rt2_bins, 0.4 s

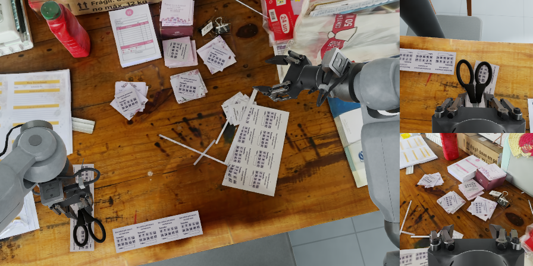R 522 -200 119, 43 56 -71, 79 -61 0, 69. L 308 260 45, -34 -3 -94, -8 100 0, 33. Camera 168 20 1200, 23 -5 -97, -21 -98 0

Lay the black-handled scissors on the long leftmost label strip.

0 128 128 128 128 128 128 60 129 131 124 127 128 124 255
